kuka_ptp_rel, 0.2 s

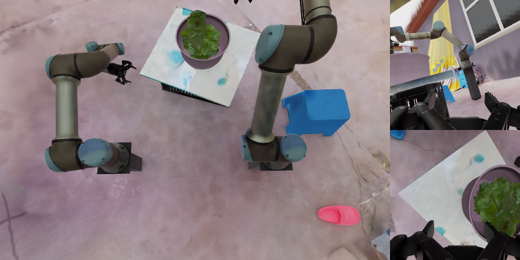R joints 87 -48 49 -82 -77 -29, 746 -257 605, -14 24 -96, -42 87 28, 88. L joints 96 -4 48 -21 -147 36, 534 376 281, -42 -88 22, -89 36 -27, 87. Camera -140 -5 1465, 25 0 -97, -2 -100 0

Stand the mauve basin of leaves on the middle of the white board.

R: PTP_REL {A1 -0.12, A2 0.20, A3 -0.49, A4 0.32, A5 -0.02, A6 -0.12}
R: GRIP(87.3)
L: GRIP(87.6)
